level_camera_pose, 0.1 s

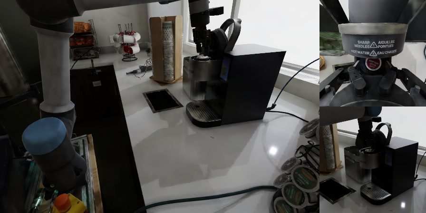R 183 148 723, 17 99 3, 16 0 -99, 70. Camera 469, -3 50 86, 100 5 0
R546537431517599503516500401070

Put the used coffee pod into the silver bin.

R547538430517599502516500401064
